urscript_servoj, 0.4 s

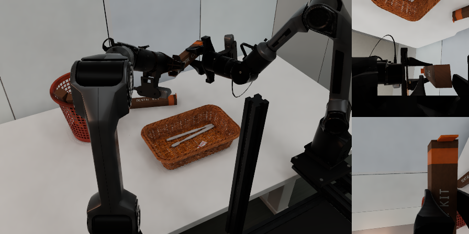R joints 29 106 -41 25 -52 75, 409 -115 261, 95 25 -18, -17 -6 -98, 35. L joints -36 103 -68 -74 32 -101, 362 -23 277, 36 -78 -52, 85 50 -17, 49. Camera -431 415 829, 67 -38 -63, -49 -87 0
servoj([0.5104, 1.8418, -0.7097, 0.4376, -0.9069, 1.3140]) # right
rq_move(166) # right
servoj([-0.6309, 1.7903, -1.1955, -1.2949, 0.5585, -1.7555]) # left
rq_move(129) # left

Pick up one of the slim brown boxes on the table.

rq_move(176) # right
servoj([-0.6538, 1.8527, -1.2429, -1.3206, 0.5428, -1.7336]) # left
rq_move(126) # left
